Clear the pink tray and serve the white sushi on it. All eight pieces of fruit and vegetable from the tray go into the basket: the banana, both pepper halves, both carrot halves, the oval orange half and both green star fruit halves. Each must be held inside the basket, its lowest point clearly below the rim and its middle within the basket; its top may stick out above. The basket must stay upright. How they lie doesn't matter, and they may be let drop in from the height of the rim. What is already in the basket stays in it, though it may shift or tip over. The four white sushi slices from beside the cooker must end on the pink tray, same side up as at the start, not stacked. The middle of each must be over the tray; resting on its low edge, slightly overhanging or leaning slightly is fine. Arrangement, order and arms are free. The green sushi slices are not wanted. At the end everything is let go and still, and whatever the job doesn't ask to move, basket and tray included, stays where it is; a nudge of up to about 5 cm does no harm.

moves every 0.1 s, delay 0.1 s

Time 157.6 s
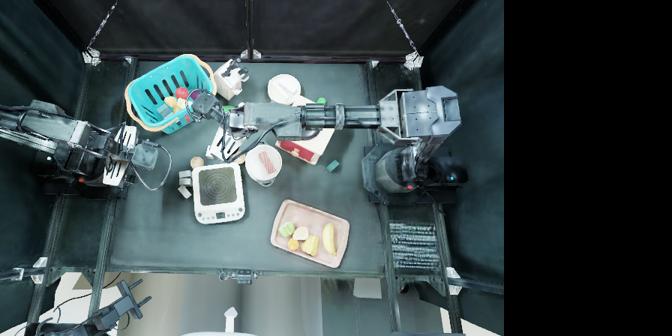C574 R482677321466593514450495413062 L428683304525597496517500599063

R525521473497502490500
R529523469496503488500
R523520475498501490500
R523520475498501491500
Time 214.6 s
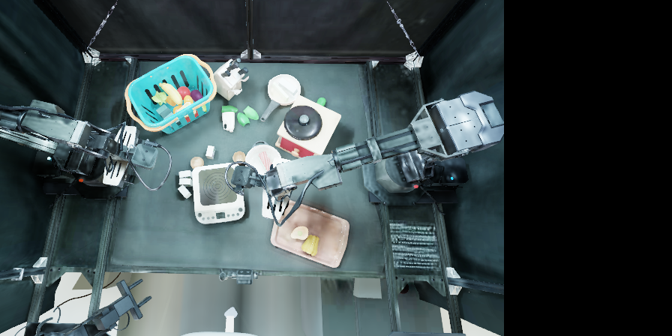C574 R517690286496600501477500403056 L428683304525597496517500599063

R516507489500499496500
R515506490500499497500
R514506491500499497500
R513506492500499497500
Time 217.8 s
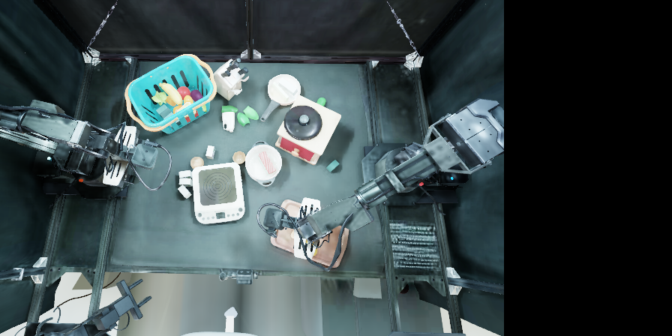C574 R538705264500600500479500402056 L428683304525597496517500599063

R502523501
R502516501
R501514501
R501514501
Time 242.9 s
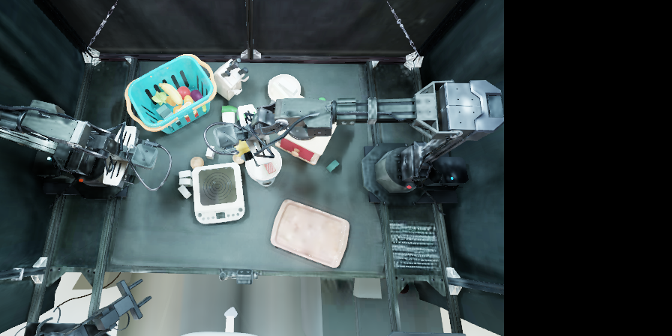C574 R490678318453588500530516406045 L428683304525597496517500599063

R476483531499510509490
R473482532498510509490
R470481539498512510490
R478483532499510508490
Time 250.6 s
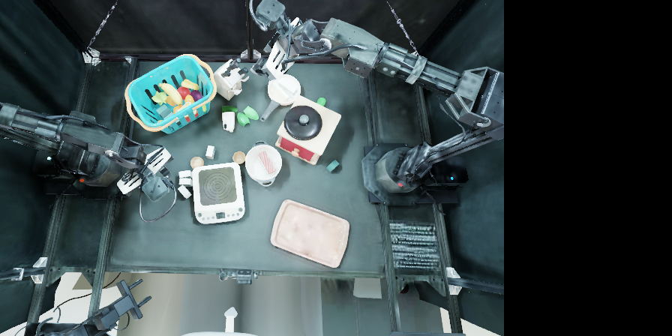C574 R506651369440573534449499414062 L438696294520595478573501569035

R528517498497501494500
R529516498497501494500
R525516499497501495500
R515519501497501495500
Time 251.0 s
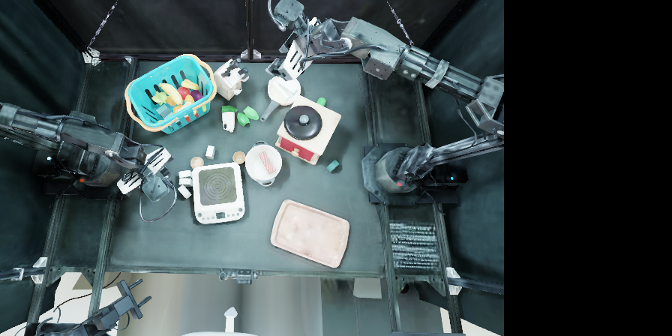C574 R515649368442574535448500415062 L437696294520595478573501569035

R511519501497501495500
R511520500497501495500
R512519501497501495500
R510518501497500495500
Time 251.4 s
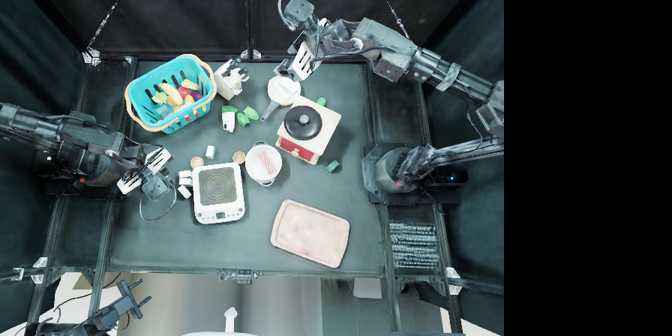C574 R520649367443574535447499415062 L437696294520595478573501569035

R509519502497500495500
R508519502497501495500
R509520502497501495500
R507520501497500495500
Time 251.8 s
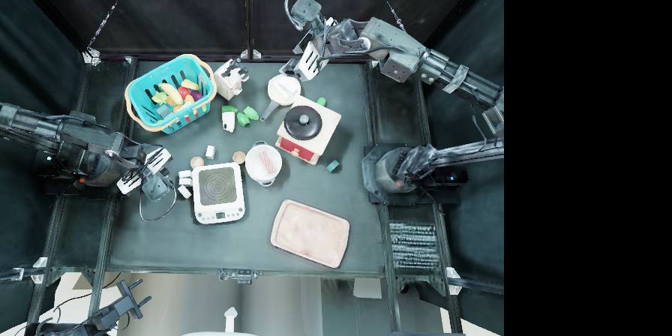C574 R523648366443575535447500415062 L437696294520595478573501569035

R504520503497500496500
R502520503497500496500
R500520504497500495500
R499520503498500495500
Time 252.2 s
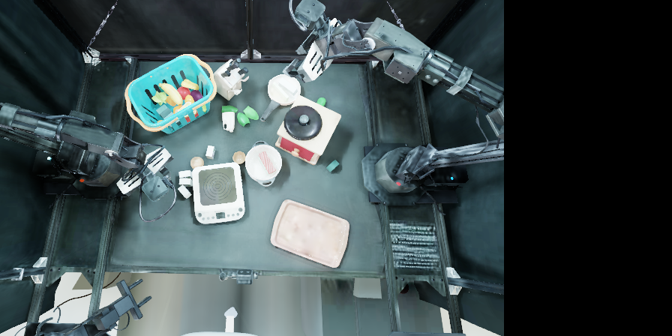C574 R525648366444575535447499415062 L437696294520595478573501569035

R499519503498500495500
R498519503498500496500
R498518502497500496500
R499513502498500497500
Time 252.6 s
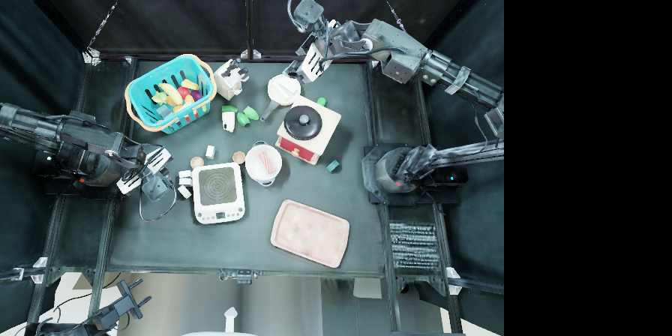C574 R525651367445576534447500415062 L437696294520595478573501569035

R500508502
R500504501
hold
hold
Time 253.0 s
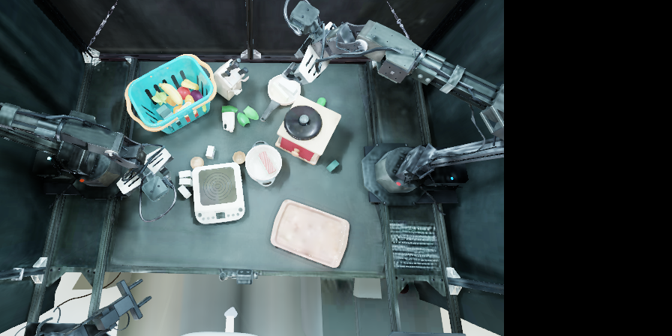C574 R524653367447578533447500415062 L437696294520595478573501569035

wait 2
L514507501
L528512503
L529521501
L523525497
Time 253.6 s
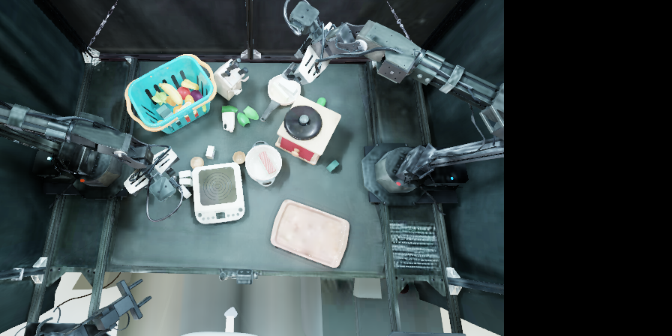C574 R524653367447578533447500415062 L442699295519596478573501568035

L516521495
L510519494
L505518494
L502517494
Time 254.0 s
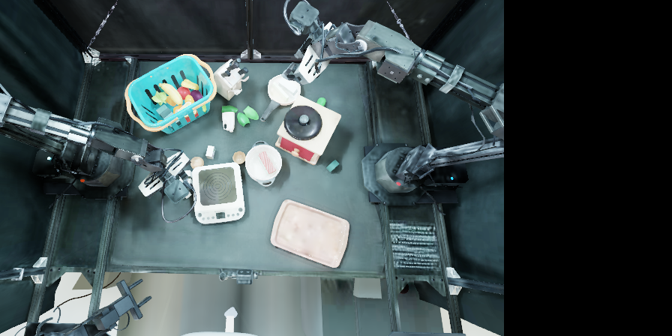C574 R524653367447578533447500415062 L448706295521595478572500569035

L501515495
L499512495
L499511495
L498511496
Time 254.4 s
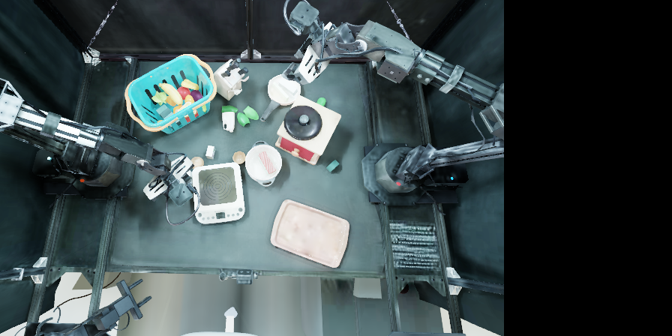C574 R524653367447578533447500415062 L449711293521595478572500569035

L498511496
L498511496
L498508497
L497505498
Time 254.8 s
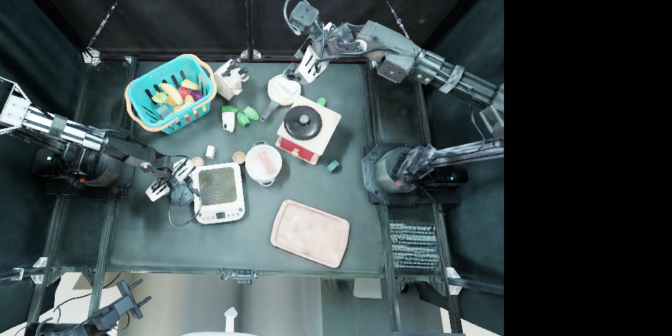C574 R524653367447578533447500415062 L450714293521595478572500569035

L496503498
L497503498
L497503498
L497503498500501501465
L497501499500501500465
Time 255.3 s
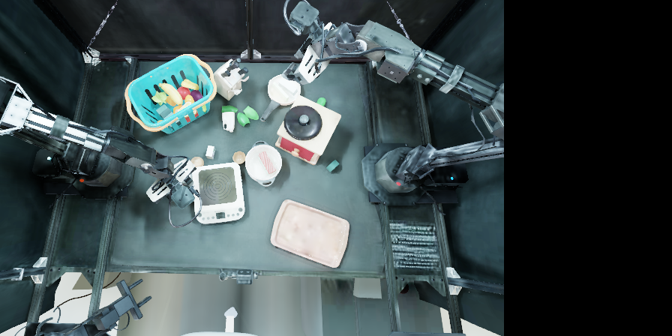C574 R524653367447578533447500415062 L449714292521595478572500569028

L498501500500501500479
L499501500500501500482
L498501500500500500482
L499500500500500500482
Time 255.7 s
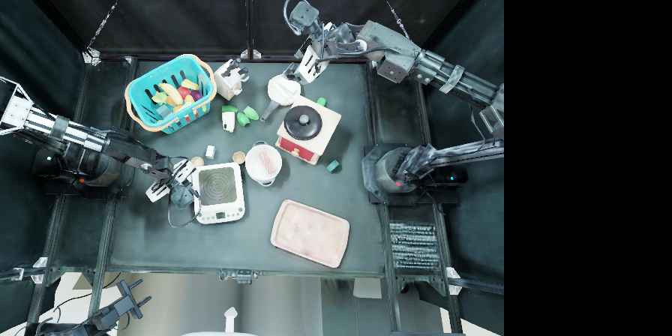C574 R524653367447578533447500415062 L449714292521595478573500568019

hold
L498501500
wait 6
L499487500
L499474500
L508459497500499500490
L521448496500498498490
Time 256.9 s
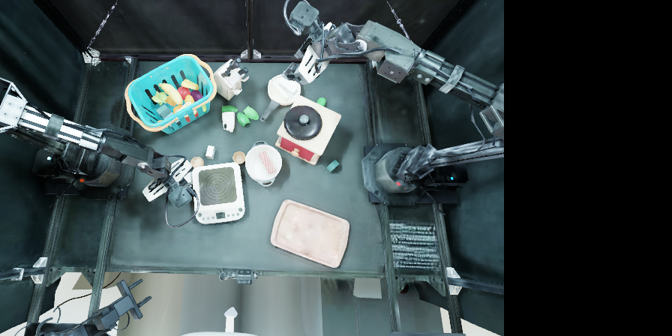C574 R524653367447578533447500415062 L447711292518596478573502569019

L533455493500497497490
L540466491500495497490
L544474490500495497490
L534483492500497498490
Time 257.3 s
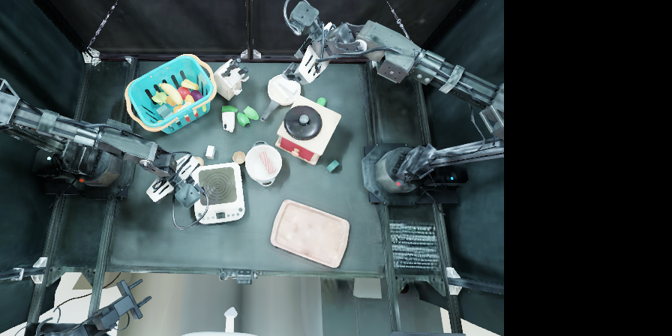C574 R524653367447578533447500415062 L457699290520596479569502572019

L535487492500496498490
L540488491500495498490
L545487490500494498490
L535488492500495498490
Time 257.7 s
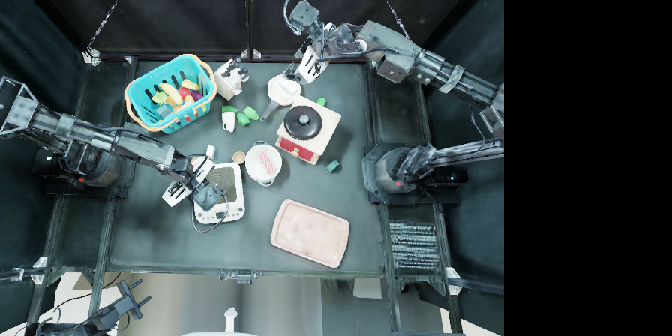C574 R524653367447578533447500415062 L468696288520596480565502576019

L536489491500495498490
L541490490500494498490
L547490489500493497490
L536490491500495497490
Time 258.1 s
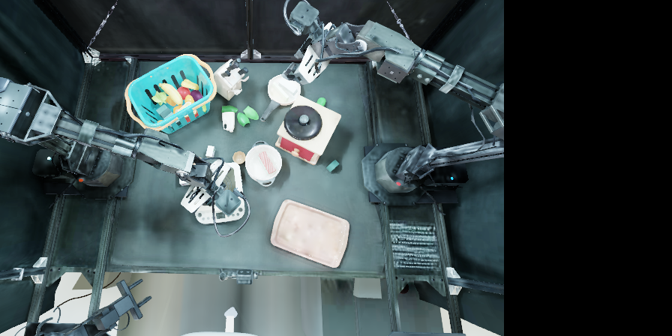C574 R524653367447578533447500415062 L479695285521596482560502580019

L536489492500495497490
L541489491500494497490
L546490490500493497490
L535490491500495497490
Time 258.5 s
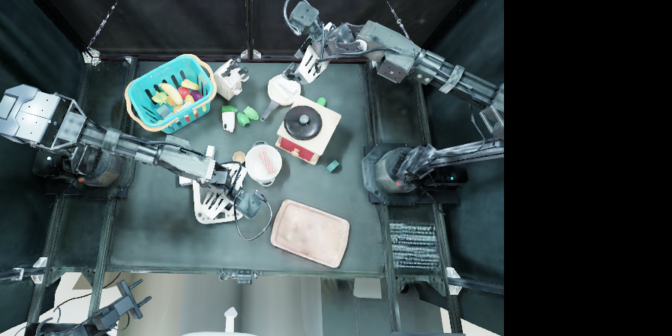C574 R524653367447578533447500415062 L491695283522596484554501584019

L536489491500495497490
L541490490499494497490
L546490490499493497490
L535489493500495496490
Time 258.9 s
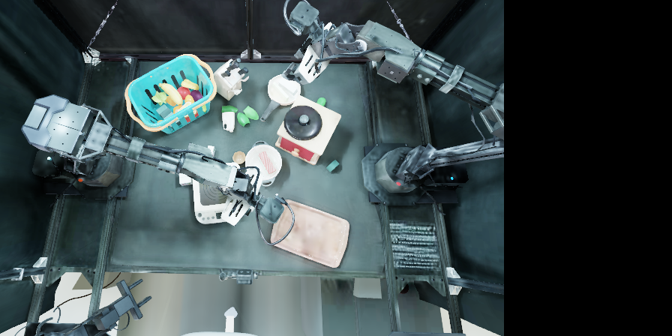C574 R524653367447578533447500415062 L503696280522596486548502588019

L536489492500495496490
L541489491500495496490
L546490489500494496490
L535488492499496496490
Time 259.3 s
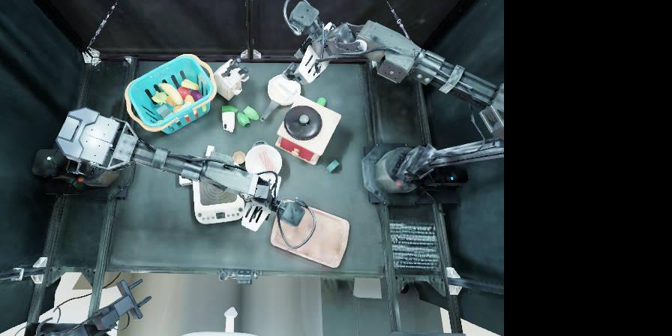C574 R524653367447578533447500415062 L515698277523597488542501591019

L534491492499496496490
L539492491499495495490
L543494490499494495490
L537500491499495495490
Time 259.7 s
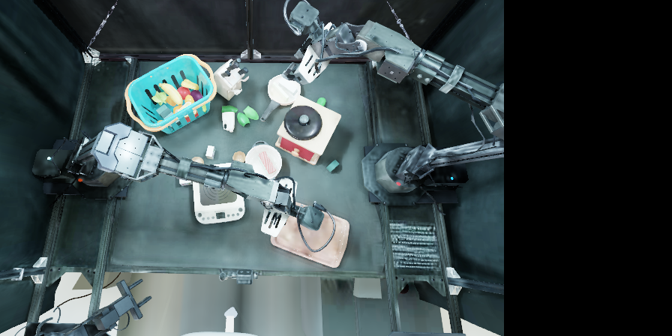C574 R524653367447578533447500415062 L526702274524597489537501593019

L529502493499497495490
L522500495499498494490
L516498498500498495490
L512495499500499495490
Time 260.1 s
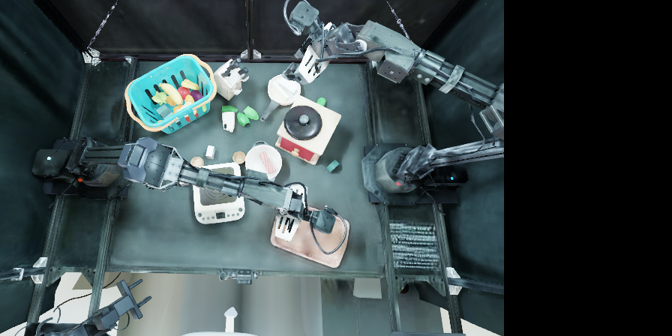C574 R524653367447578533447500415062 L533709273524596490534501594019

L509494498499499495490
L508491498499499495490
L505490499499499496490
L504490500499499497490
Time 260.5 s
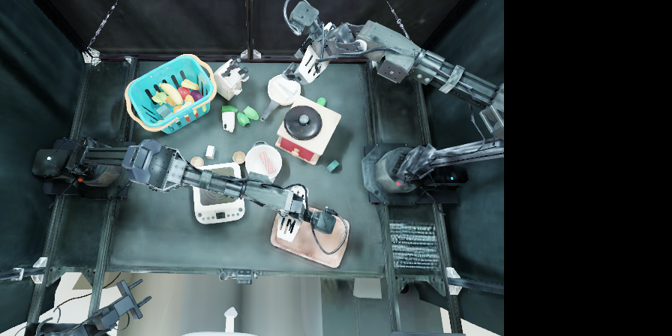C574 R524653367447578533447500415062 L535713273526596490534501594019

L504491499
L504493499
L503496499500500498490
L503497500
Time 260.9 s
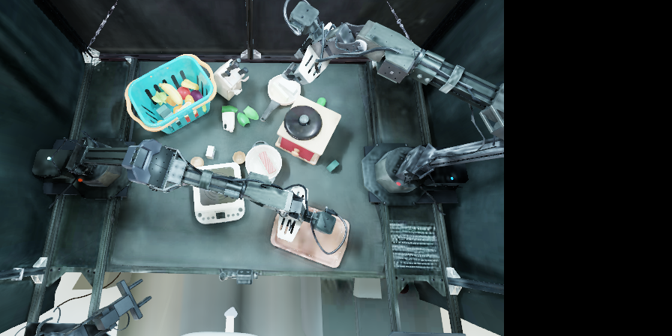C574 R524653367447578533447500415062 L535713272527596490533501594019

L502497500
L502497500
L502497500
L502497500
L502497500
L502497500
L502496499500500499516
L502496501500499499516
L502496500500500499513
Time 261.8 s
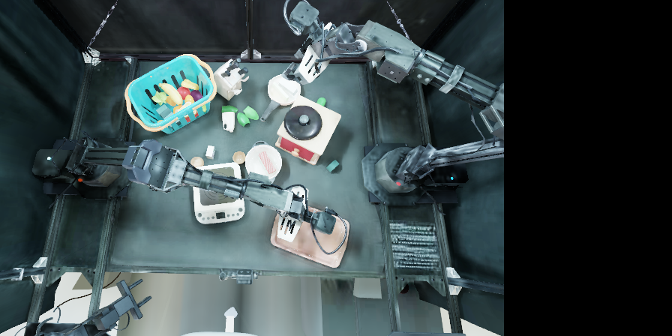C574 R524653367447578533447500415062 L535715272526596490533501594026

L504487500
L504486499
L504486499
L504487499
L503488499
L504488499
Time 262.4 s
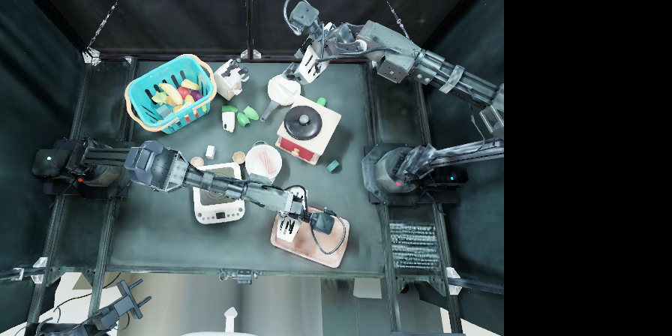C574 R524653367447578533447500415062 L535716273525596490533501594033

L503490499
L502492499
L501495499
L501498501
